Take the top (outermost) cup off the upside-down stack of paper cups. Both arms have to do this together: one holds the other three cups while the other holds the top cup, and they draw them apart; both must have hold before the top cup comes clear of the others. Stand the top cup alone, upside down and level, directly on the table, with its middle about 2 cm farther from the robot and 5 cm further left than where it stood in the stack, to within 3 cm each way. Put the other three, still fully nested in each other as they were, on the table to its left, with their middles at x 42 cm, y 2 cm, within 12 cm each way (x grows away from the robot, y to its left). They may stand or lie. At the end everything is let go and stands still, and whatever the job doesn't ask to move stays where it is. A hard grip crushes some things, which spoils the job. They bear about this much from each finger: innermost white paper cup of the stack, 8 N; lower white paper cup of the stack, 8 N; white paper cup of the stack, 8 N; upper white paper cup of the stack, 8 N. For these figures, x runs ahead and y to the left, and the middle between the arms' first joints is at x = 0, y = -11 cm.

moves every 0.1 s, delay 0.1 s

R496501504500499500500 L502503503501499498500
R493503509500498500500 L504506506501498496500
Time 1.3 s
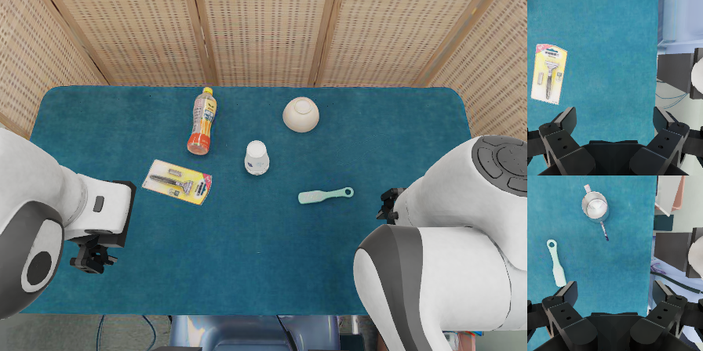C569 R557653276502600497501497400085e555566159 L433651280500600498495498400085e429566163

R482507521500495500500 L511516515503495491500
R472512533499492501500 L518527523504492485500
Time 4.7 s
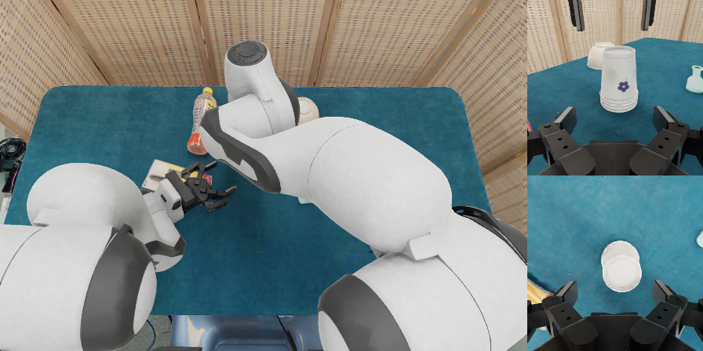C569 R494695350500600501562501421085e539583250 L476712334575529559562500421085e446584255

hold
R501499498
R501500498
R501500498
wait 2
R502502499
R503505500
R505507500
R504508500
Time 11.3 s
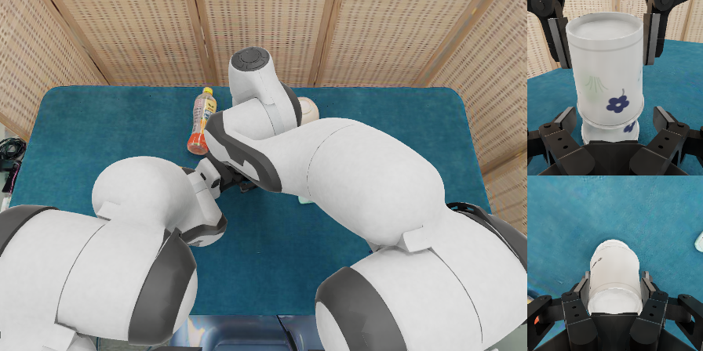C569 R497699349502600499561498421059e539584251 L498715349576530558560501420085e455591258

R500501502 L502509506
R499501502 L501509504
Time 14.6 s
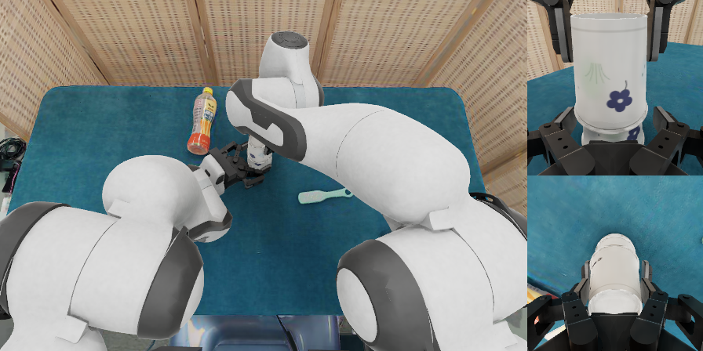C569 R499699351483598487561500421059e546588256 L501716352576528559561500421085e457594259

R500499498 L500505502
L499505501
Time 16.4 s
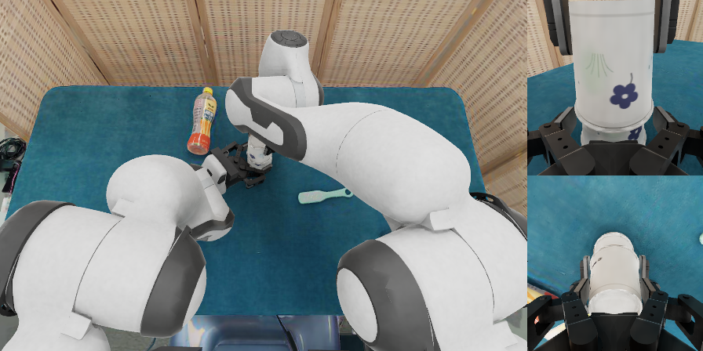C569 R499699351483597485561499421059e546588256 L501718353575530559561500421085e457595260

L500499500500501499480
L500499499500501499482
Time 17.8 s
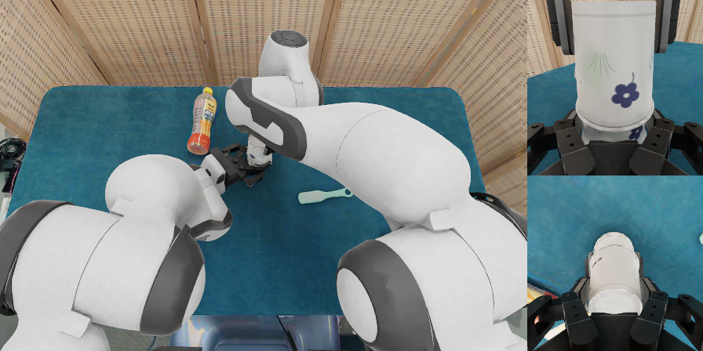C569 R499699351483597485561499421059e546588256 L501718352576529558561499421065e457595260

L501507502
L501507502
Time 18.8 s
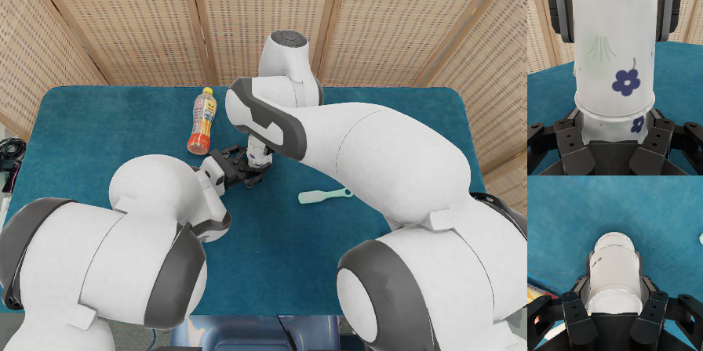C569 R499699351483597485561499421059e546588256 L501720352577528558561498420065e457597262

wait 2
R501493499
R501485499
R501474498
R502462498
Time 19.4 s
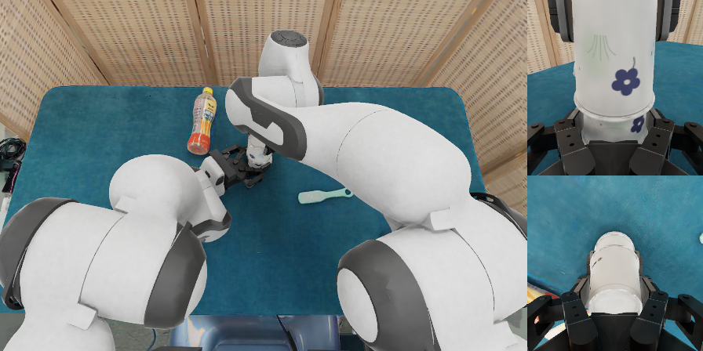C569 R499698351483597485561499421059e546588256 L501720352577527558561498420065e457597262

R502457498
R502457498
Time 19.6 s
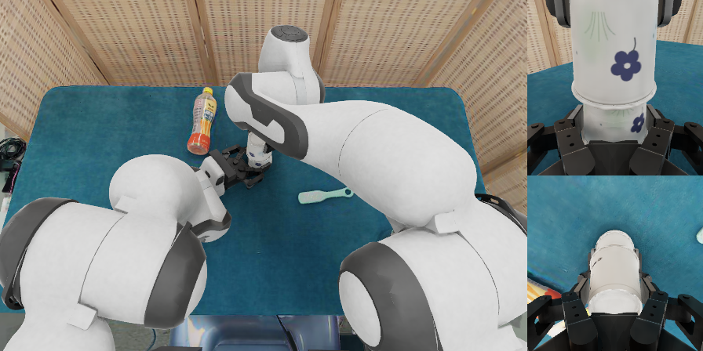C569 R499695351483597485561499421059e546587255 L501720352577527558561498420065e457597262

R501468498 L501498494
R500479498 L502497488
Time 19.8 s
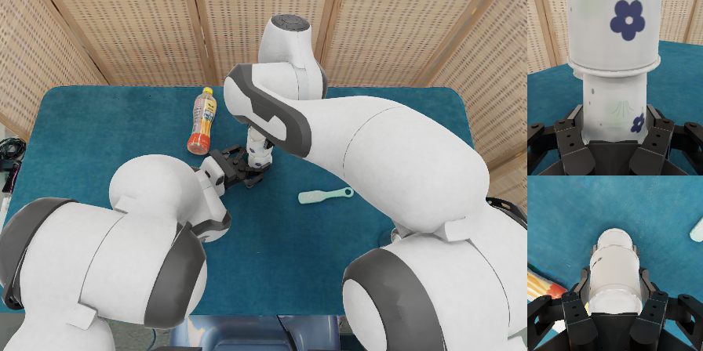C569 R499689351483598486561499421059e546585254 L501720352577527558561498420065e457597262

R496488498 L500497471
R493492499 L498497454
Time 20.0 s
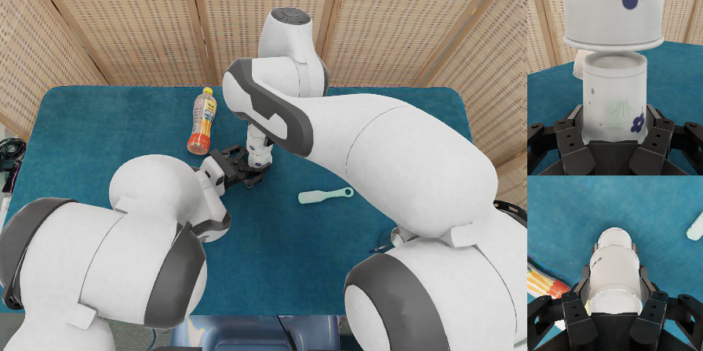C569 R499686351483598486561499421059e547584253 L501720352577527558560498420065e457597261

R489493501 L488497435
R485493503 L478497422
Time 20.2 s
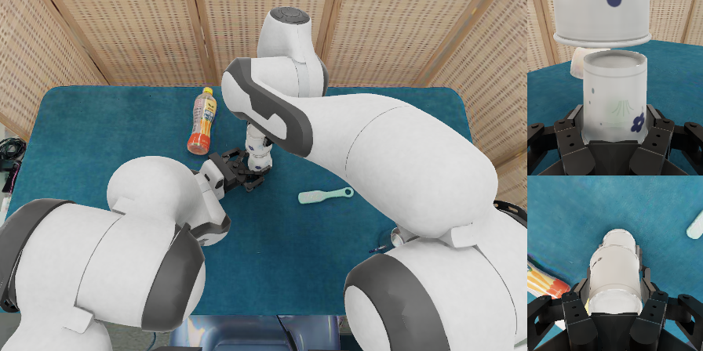C569 R498686351483598486561499421059e546584253 L500720348577527557560498420065e456595261

R482494504 L465496418
R480496505 L454496419
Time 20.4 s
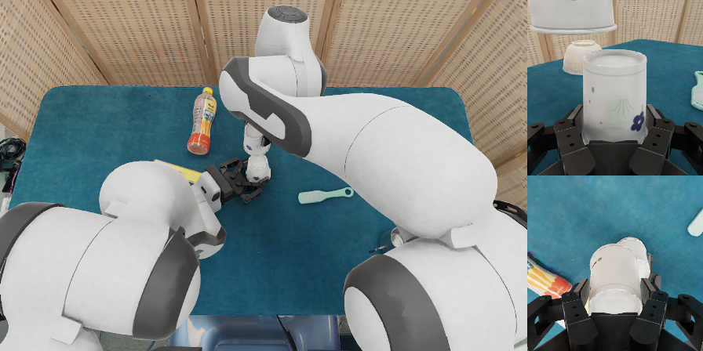C569 R497685351483597486561499421059e546584253 L498720339578527557559497420065e455592259

R479499506 L445496423
R479501507 L441495428
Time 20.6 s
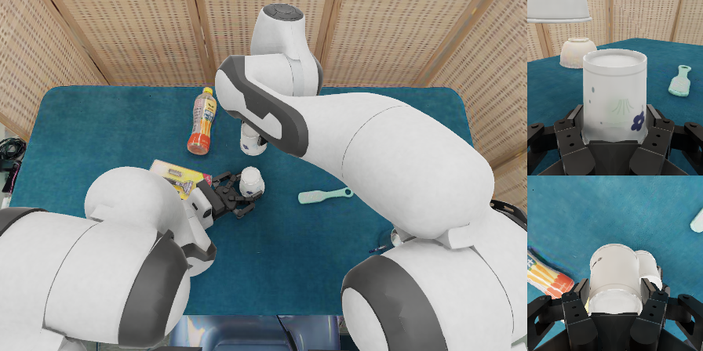C569 R494684351483597486561499421059e546584253 L492720328578527557559497420065e453589257

R479503508 L442495436
R480504508 L445495443
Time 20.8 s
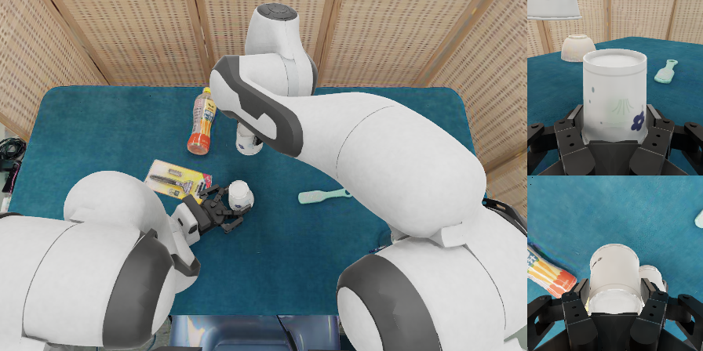C569 R492684351482597486561500421059e545585253 L484720318578527556559497419065e449587256

R482505508 L453494454
R484505508 L461495462
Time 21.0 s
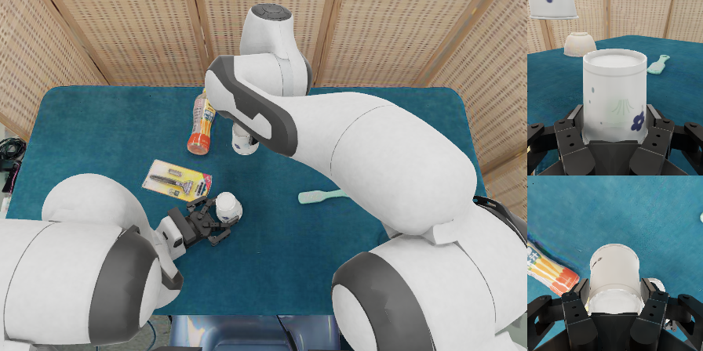C569 R489685352482597486561500421059e544587254 L476720311578528556559497420065e446585256

R488505507 L472495473
R491505506 L480495480e485493496
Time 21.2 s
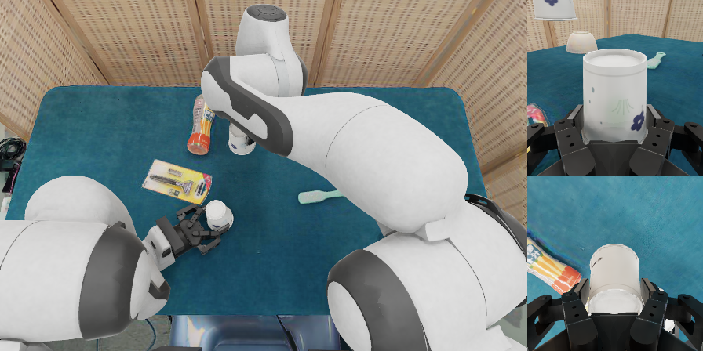C569 R487686352482597485561500421059e543588255 L471720306578528557560496420065e443585256

R494504506 L488496488e489495497
R496503505 L492498492
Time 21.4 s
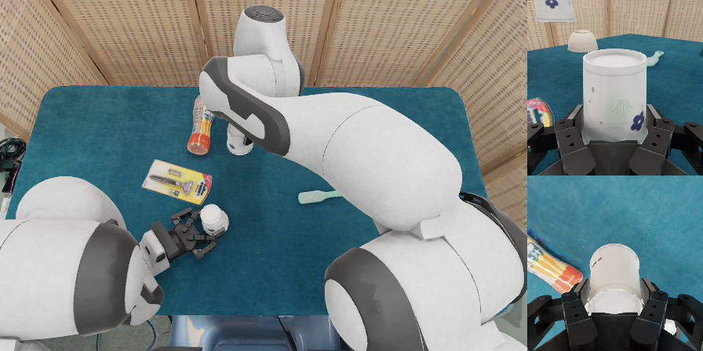C569 R486687352481597485561500421059e542589256 L468720304578528557560496420065e442585257

R497501505 L495498494
R497500505 L497498495
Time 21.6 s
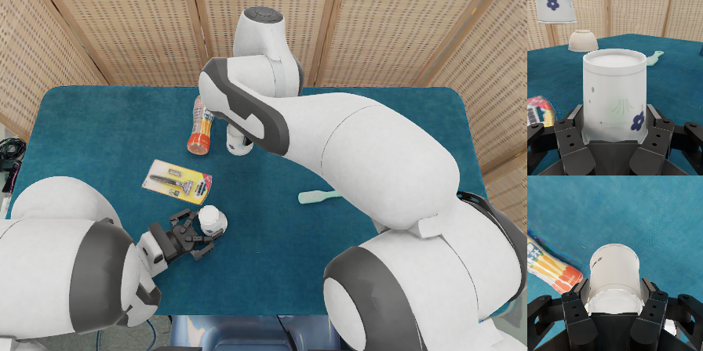C569 R486687352481597485561499421059e542589256 L467720303578528557560496420065e441585257

R497499505 L497498495
R497499504 L497498495
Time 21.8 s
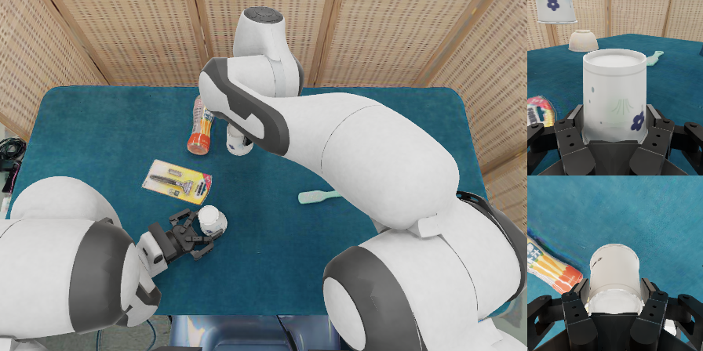C569 R486687353481597485561500421059e542589256 L467720303578528557560497420065e441585257

R498500504 L498498495
R500501503 L498498496
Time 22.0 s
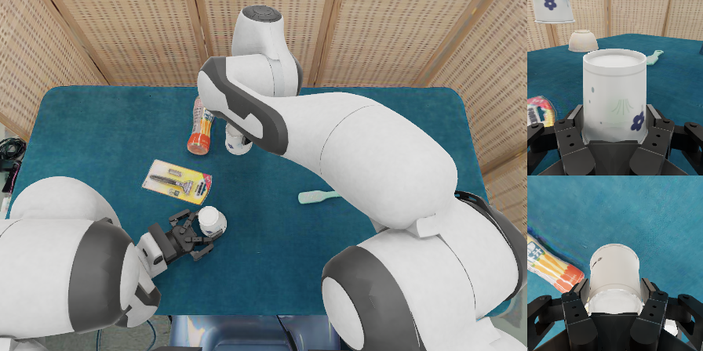C569 R485687353481597485561500421059e542589257 L467720303577528557560498420065e441585257

R501502502 L499497498
R502501501 L500497500
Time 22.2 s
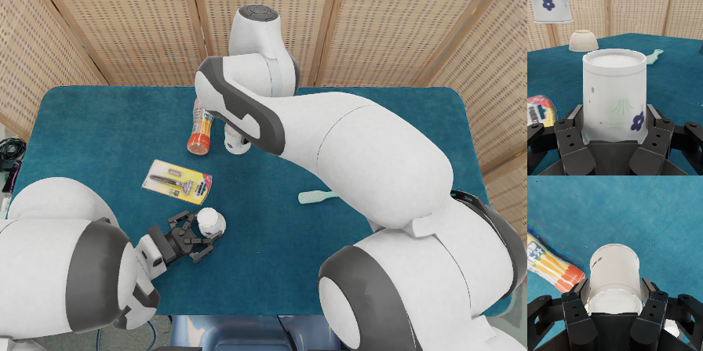C569 R485687353482597485561499421059e541590257 L467720302577528557560498420065e440585257

R502500501 L501497502
R502499500 L501498503
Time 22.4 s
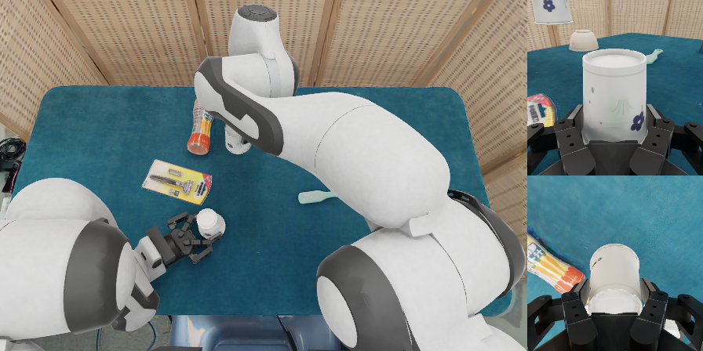C569 R485687354483597485561499421059e541590257 L466720301577528558560498420065e440584257

L502498503
L502498504
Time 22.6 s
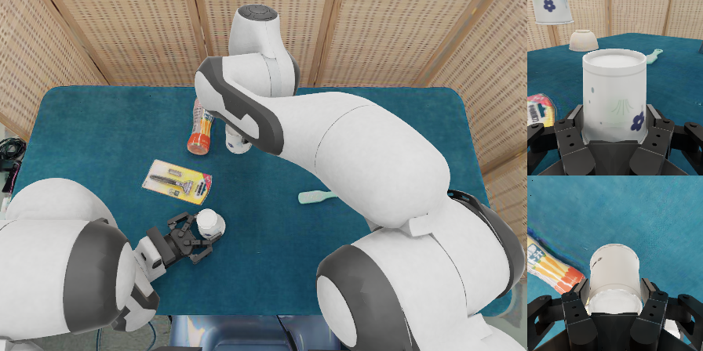C569 R485687354483598486561499421059e541590257 L466720301577528558560498420065e440584257

L501498503
L501498503
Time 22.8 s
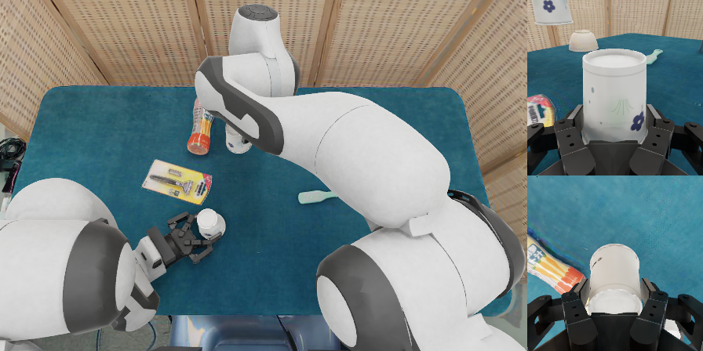C569 R485687354483598486561499421059e541590257 L467720301577528558560498420065e440584256

L500499503
hold
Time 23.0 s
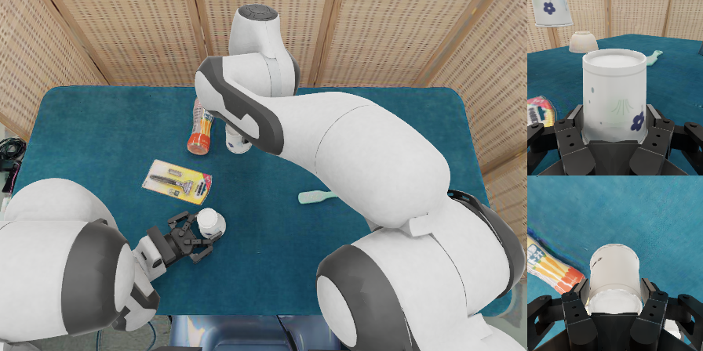C569 R485687354483598486561499421059e541590257 L467719301577527558560499420065e440584256

hold
L499502501
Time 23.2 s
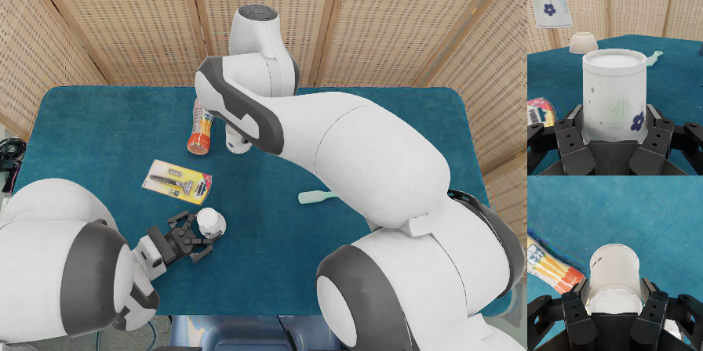C569 R485687354483598486561499421059e541590257 L467719302577527558560499420065e440584256

L499502501
L500502501
L500502500
L500502500
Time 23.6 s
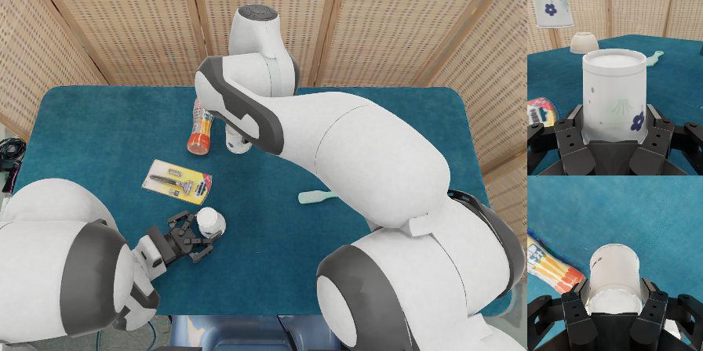C569 R485687354483598486561499421059e541590257 L467719302577527558561499421065e440584256

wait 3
R500506499
R500513499 L501502500
R500529500 L501502500
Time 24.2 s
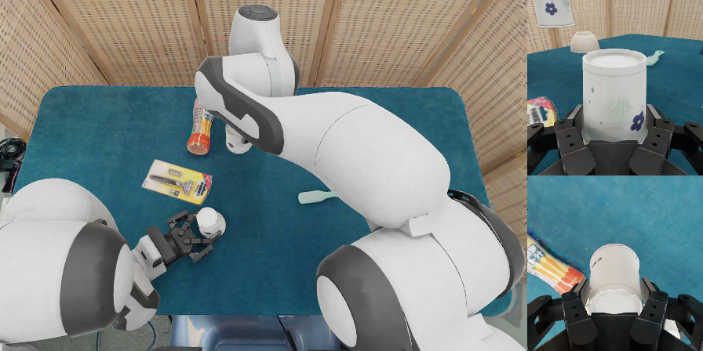C569 R485687354483598485561499421059e541590257 L466719302577528558561499421065e440584256

R499543501 L501502500
R499552504 L501502500
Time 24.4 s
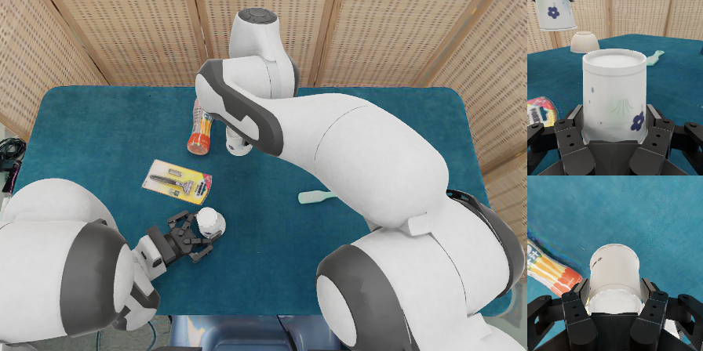C569 R485690353484597485561498421059e541591257 L467719302577528558561499421065e440584256

R499556506 L501502500
R499551507 L500502500500500500519
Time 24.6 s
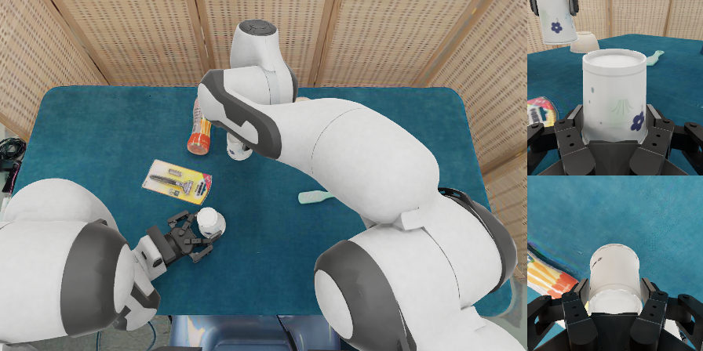C569 R485697352483597484561497421059e540593259 L467719302577528558561499421065e440584256

R499544507 L500502500500500500519
R499535507 L500502500500500500518
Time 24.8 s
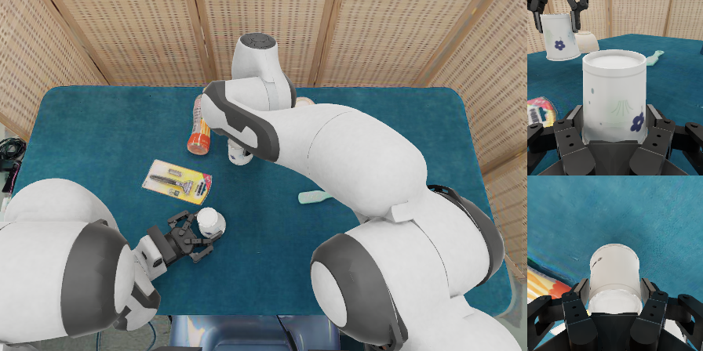C569 R485704352483597484561497420059e540596261 L467719302577528558561499421073e440584256

R499527508 L500502500500500500506
R499520508 L496501497
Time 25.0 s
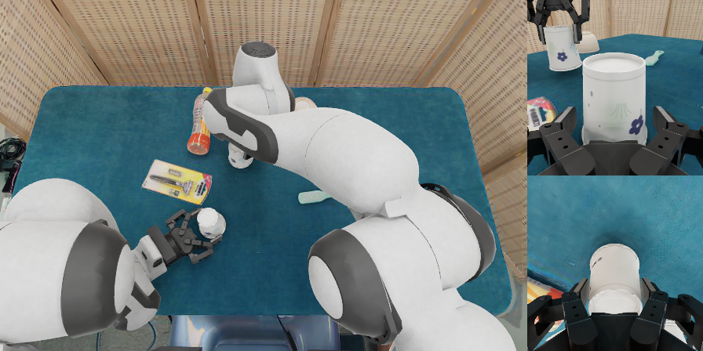C569 R485709352483597484560497420059e540598262 L467719302577528558561499421084e440584256

R499515508 L493500494
R499511508 L484496488
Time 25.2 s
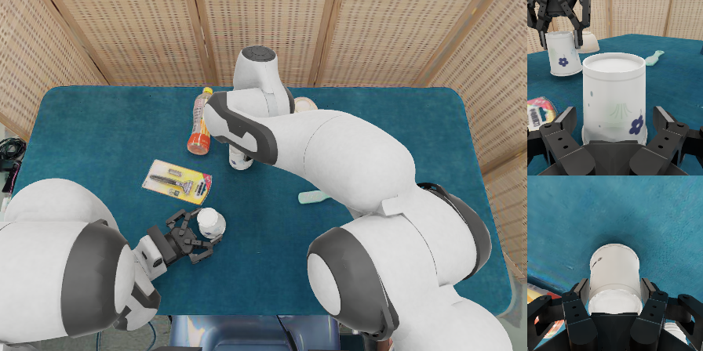C569 R485711352483597483560497420059e540599263 L467719302576528558561499421084e440584256

R499508508 L476493481
R499507508 L470487476
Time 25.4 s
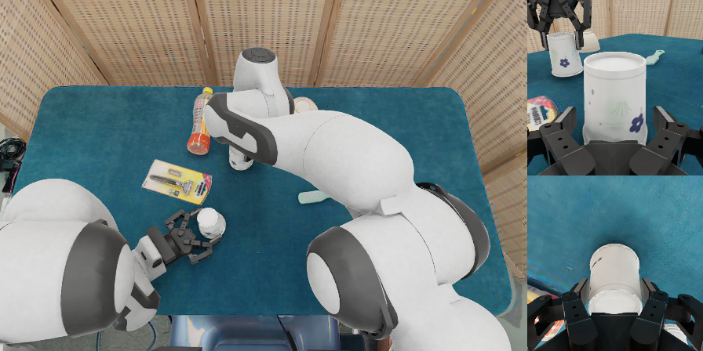C569 R485712352483597484560497420059e540600263 L465719301576528558561499421084e440584256

R499507508 L469481473
R499506507502499500526 L471475474502501498500
